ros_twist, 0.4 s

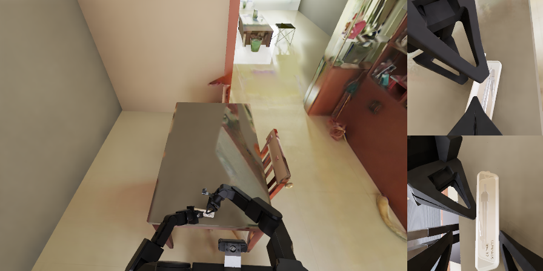R 413 92 51, -43 56 -71, 83 -7 -55, 57. L 399 129 39, 46 -72 -53, -85 -18 -49, 0. Camera -79 79 1222, 70 5 -71, 6 -100 -1

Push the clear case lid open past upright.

right_twist: {linear: {x: 0.001, y: -0.002, z: -0.001}, angular: {x: -0.02, y: -0.01, z: 0.01}}
right_gripper: {position: 0.058}
left_twist: {linear: {x: 0.029, y: -0.003, z: 0.005}, angular: {x: 0.00, y: 0.00, z: 0.00}}
left_gripper: {position: 0.000}
